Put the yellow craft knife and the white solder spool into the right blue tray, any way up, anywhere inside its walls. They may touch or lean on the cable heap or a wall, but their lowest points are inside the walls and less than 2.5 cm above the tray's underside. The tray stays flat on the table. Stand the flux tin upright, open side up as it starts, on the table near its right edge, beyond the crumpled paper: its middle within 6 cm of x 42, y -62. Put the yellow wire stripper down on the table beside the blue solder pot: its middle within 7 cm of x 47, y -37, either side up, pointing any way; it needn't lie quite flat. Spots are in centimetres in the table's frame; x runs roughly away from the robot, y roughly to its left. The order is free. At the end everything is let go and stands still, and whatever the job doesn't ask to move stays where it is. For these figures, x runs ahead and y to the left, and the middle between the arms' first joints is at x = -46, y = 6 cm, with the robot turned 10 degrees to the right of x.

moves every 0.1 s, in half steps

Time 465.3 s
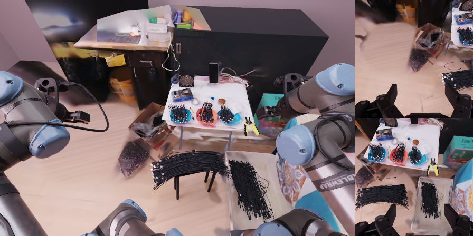C547 R588633371498588548600499507087 L405629361495587549600501507088

R500512519500498500488
R499522538500494500488
R499546575498488499488
R499560597496486500500
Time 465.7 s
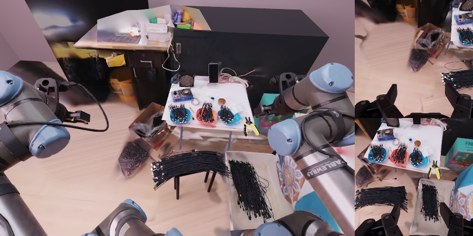C547 R588638380496588547599499511075 L405629361495587549600501507088

R498574618496484500500
R498574620496482500500
R499572623498482499500
R499572623498482499500
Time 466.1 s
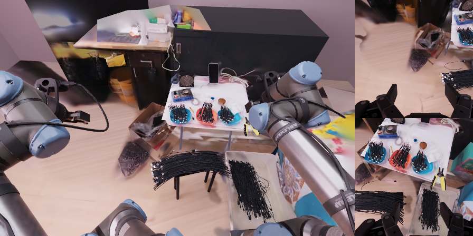C547 R588651402491589544597499522075 L405629361495587549600501507088

R499572623498482499500
R500572626497482501500
R500574626497482501500
R498574625498482499500
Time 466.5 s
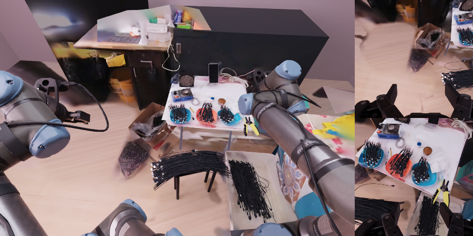C547 R587665425486590541594499533075 L405629361495587549600501507088

R498574625497482498500
R500574626497482498500
R500574626497482501500
R498574625497480501500
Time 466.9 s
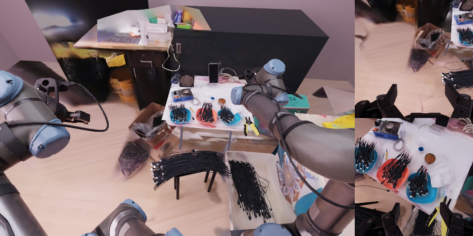C547 R587679447482591538590499544075 L405629361495587549600501507088

R498574625497482501500
R500574626497482498500
R501576624498482499500
R501574624498482499500
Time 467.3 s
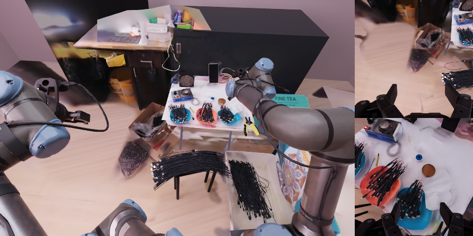C547 R587692470479592534584499554075 L405629361495587549600501507088

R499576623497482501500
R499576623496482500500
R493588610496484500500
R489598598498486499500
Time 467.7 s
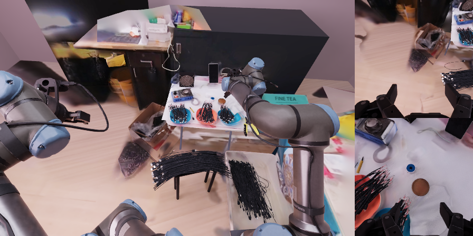C547 R586707492476592530578500563075 L405629361495587549600501507088

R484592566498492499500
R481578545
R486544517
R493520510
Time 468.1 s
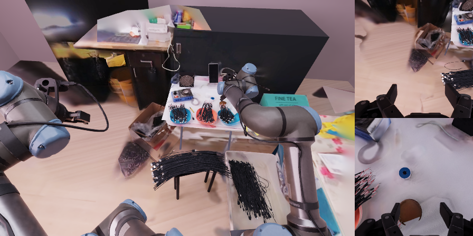C547 R583719499475593528576501565075 L405629361495587549600501507088

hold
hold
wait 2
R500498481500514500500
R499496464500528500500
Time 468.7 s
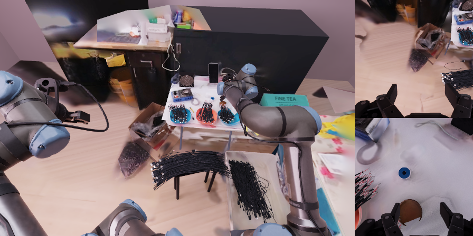C547 R583720498477593529579501561075 L405629361495587549600501507088

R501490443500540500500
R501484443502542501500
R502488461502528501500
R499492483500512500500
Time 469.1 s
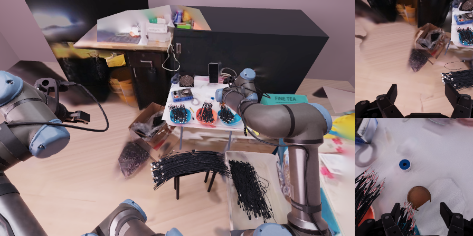C547 R583719489483593534590501543075 L405629361495587549600501507088

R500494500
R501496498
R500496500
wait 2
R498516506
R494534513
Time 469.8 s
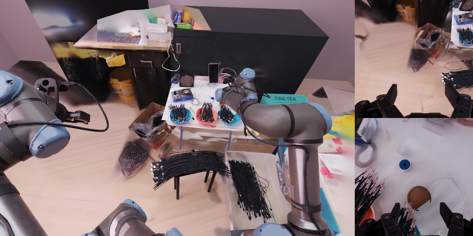C547 R583719489483593534590501543075 L405629361495587549600501508088

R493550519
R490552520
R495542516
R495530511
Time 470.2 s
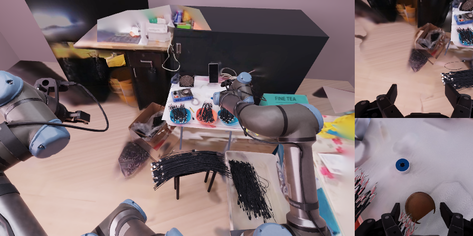C547 R582728493483593534590500543075 L405629361495587549600501508088

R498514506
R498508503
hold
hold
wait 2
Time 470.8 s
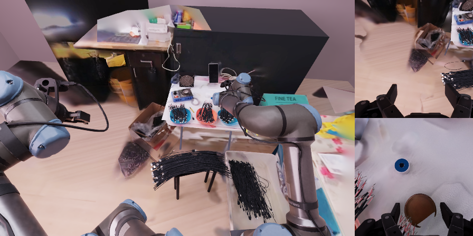C547 R581729493483593534590500543075 L405629361495587549600501508088

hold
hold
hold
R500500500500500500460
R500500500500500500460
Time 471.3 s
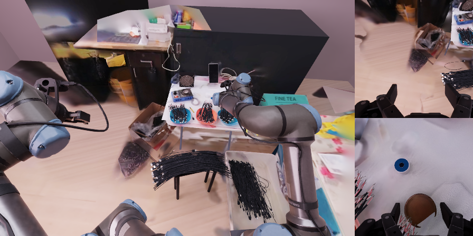C547 R581729493483593534590500543068 L405629361495587549600501508088

R500500500500500500460
R500500500500500500460
R501500498500500500460
R500500500500500500460
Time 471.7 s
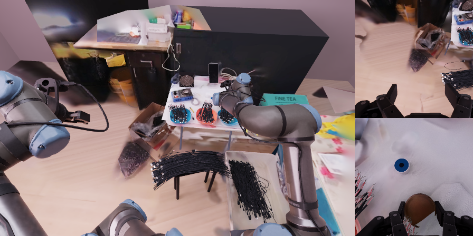C547 R581729493483593534590500543057 L405629361495587549600501508088

R500500500500500500460
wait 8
R501488498
R501476498
R502444501
R504416505
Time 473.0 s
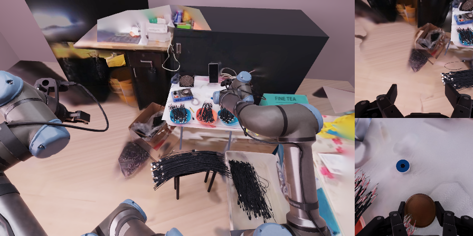C547 R581725493483593533590501543057 L405629361495587549600501507088

R535416530503516499490
R567436551503530499490
R579466558503536499490
R566490545500530500490
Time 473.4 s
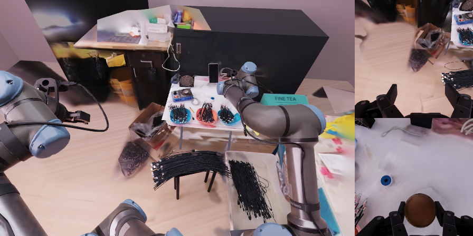C547 R591714501489593536596500528057 L405629361495587549600501507088

R536500526500516500490
R517498511500508500490
hold
hold
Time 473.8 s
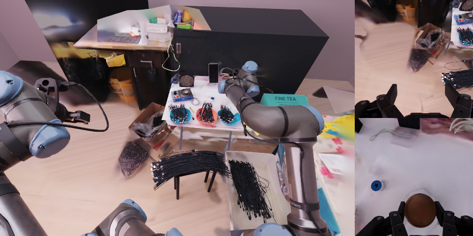C547 R595715503492593536597500523057 L405629361495587549600501507088

hold
hold
hold
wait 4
R517500514500508500490
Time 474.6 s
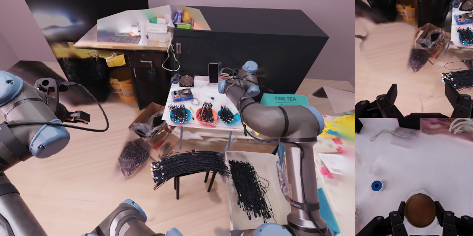C547 R595714503492593537597500522057 L405629361495587549600501507088

R536500526500516500490
R572502551500532500490
R592508564499540502490
R606514576500550500490
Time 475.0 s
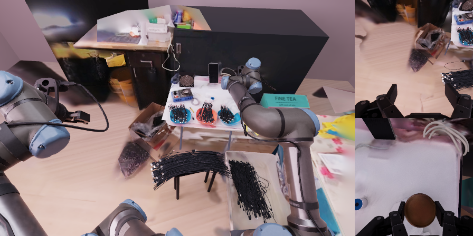C547 R608713512499592538600500503057 L405629361495587549600501507088

R606520576500552500490
R572552551500536500490
R539578528499516502490
R509580504
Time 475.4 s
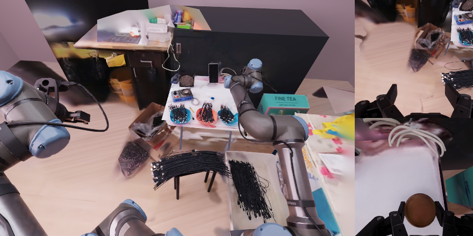C547 R619722521506592538599500483057 L405629361495587549600501507088

R503558502
R501536498
R501534498
R501522498
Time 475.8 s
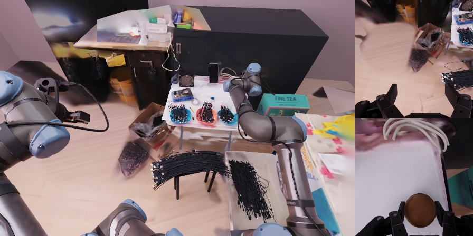C547 R620728521506592538599501483057 L405629361495587549600501507088

R500516500
R500508500
R500508500
R498506499
R498506499
R498508499
R500506500
R500506500
R500506500
R500504500
R500504500
R499506497
R500506500
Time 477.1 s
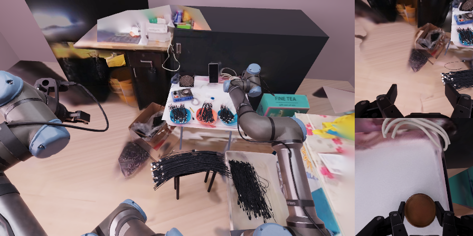C547 R620729521506592538599501483057 L405629361495587549600501507088

R501504498
R500500500
hold
hold
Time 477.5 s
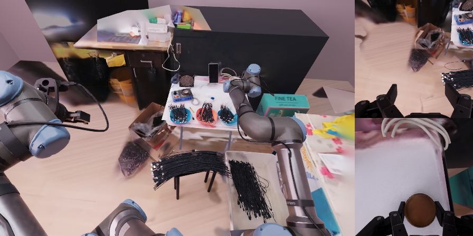C547 R620729521506593537599501483057 L405629361495587549600501507088

hold
R500500500500500500514
R500500500500500500512
R500500500500500500512
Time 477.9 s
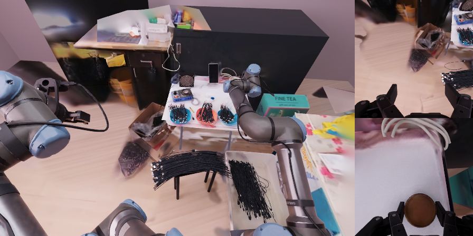C547 R620729521506593537599501483065 L405629361495587549600501507088

R500500500500500500509
hold
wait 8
R498480492
R496458483
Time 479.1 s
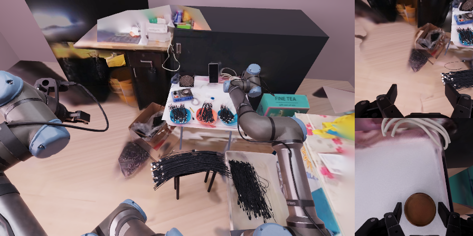C547 R620728520506593537599500483069 L405629361495587549600501507088

R479422474497494498500
R461400472494488498500
R418412464488480497500
R390436460487476499500
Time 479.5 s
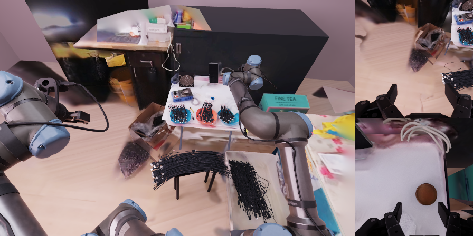C547 R611713514504594533600499491069 L405629361495587549600501507088

R365470455485474497500
R361486453485474497500
R359498452485474497500
R359496452485474497500
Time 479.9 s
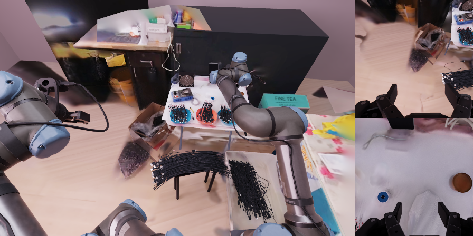C547 R586711506501597524600497508069 L405629361495587549600501507088

R361496453487474499500
R359496452485476497500
R359498452485476497500
R359496452485476497500
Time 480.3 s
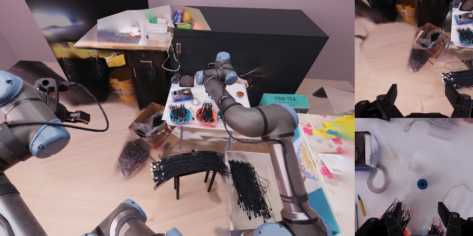C547 R560711497499599514597497523069 L405629361495587549600501507088

R358494454487474499500
R358494454487474499500
R365514455485474497500
R372538455485474497500
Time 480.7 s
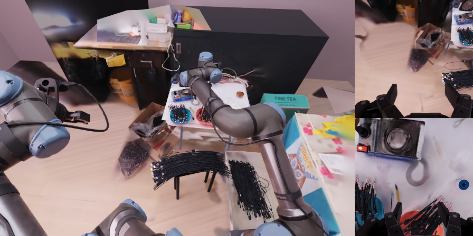C547 R535711489499600505592499539069 L405629361495587549600501507088

R403556466488478497500
R428556475491484499500
R466538490494492498500
R484518495
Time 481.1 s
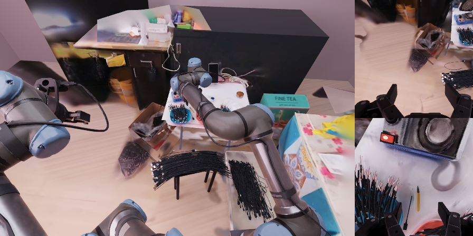C547 R524719485500600500588500547069 L405629361495587549600501507088

hold
hold
hold
hold
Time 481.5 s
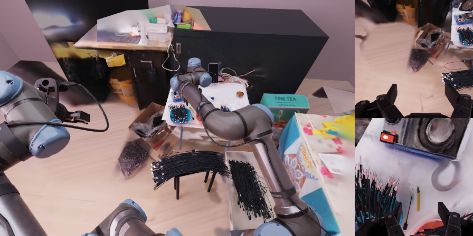C547 R524720485500600499588500547069 L405629361495587549600501507088

R502510494500500500460
R506518487500502500460
R510522480500502500460
R509516482502504501464
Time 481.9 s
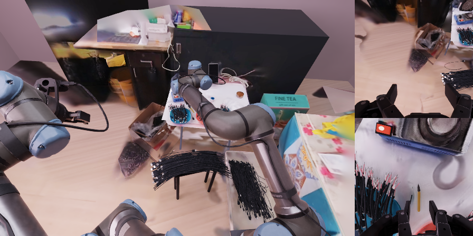C547 R525723482500600499588500547034 L405629361495587549600501507088

R509524487502502501479
R507532490500502500489
R505532496
R504526498
